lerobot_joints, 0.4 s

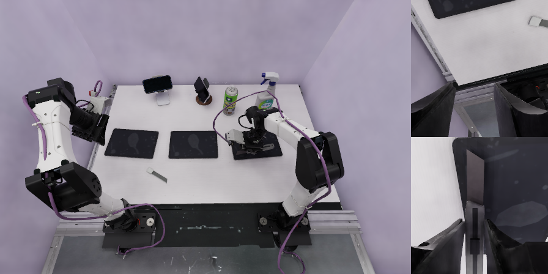R joints 18 102 71 -56 -10 -74, 301 -210 64, 0 18 -98, 100 3 0, 23. L joints 22 90 96 -85 9 39, 257 406 231, 24 -8 -97, -29 -96 1, 45. Camera -112 9 857, 52 -1 -86, -1 -100 0
{"right_j1.pos": 18.0, "right_j2.pos": 101.8, "right_j3.pos": 70.6, "right_j4.pos": -56.1, "right_j5.pos": -10.2, "right_j6.pos": -73.8, "right_grip.pos": 26, "left_j1.pos": 22.4, "left_j2.pos": 90.4, "left_j3.pos": 96.3, "left_j4.pos": -85.3, "left_j5.pos": 9.4, "left_j6.pos": 38.7, "left_grip.pos": 52}

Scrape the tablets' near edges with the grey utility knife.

{"right_j1.pos": 30.1, "right_j2.pos": 107.0, "right_j3.pos": 81.0, "right_j4.pos": -60.4, "right_j5.pos": -3.9, "right_j6.pos": -61.1, "right_grip.pos": 0, "left_j1.pos": 22.4, "left_j2.pos": 90.4, "left_j3.pos": 96.3, "left_j4.pos": -85.3, "left_j5.pos": 9.4, "left_j6.pos": 38.7, "left_grip.pos": 54}
